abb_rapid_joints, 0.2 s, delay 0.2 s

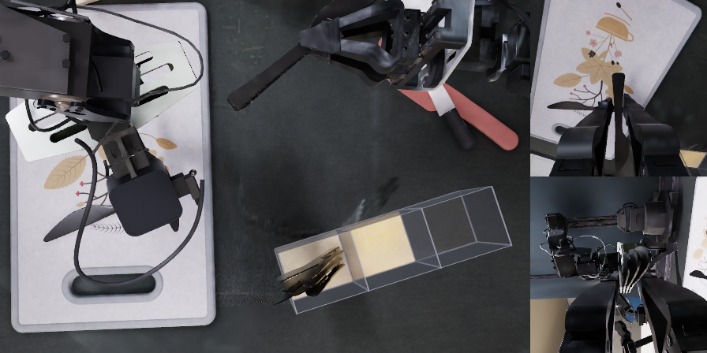R joints -2 -8 61 7 -52 87, 30 -50 222, 13 99 0, -1 0 -100, 14. L joints -3 4 19 2 69 63, -8 126 118, 1 3 -100, 43 -90 -2, 10. Camera -116 -2 709, 7 -2 -100, 0 -100 2
T_ROB_R: MoveAbsJ [-1.5,-8.5,60.8,6.9,-52.2,87.3], vmax, fine, tool0;
T_ROB_R: g_MoveTo 13.9;
T_ROB_L: MoveAbsJ [-3.2,3.7,19.1,2.0,69.0,62.7], vmax, fine, tool0;
T_ROB_L: g_MoveTo 9.9;

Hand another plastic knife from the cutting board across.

T_ROB_R: g_MoveTo 0.0;
T_ROB_L: MoveAbsJ [-0.5,2.0,14.8,2.0,73.1,45.8], vmax, fine, tool0;
T_ROB_L: g_MoveTo 3.4;
